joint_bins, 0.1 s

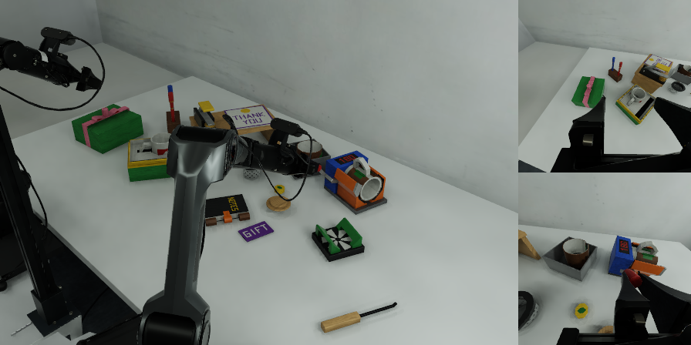R joints 32 124 -83 -91 40 105, 530 -121 102, 87 -19 -46, -11 -98 19, 19. L joints 14 43 -43 0 38 -1, 250 360 261, 79 21 -57, 24 -97 -1, 82. Camera -274 -748 738, 60 59 -54, 70 -71 -1

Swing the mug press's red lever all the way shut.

128 128 128 128 128 128 0 128 128 128 128 128 128 210
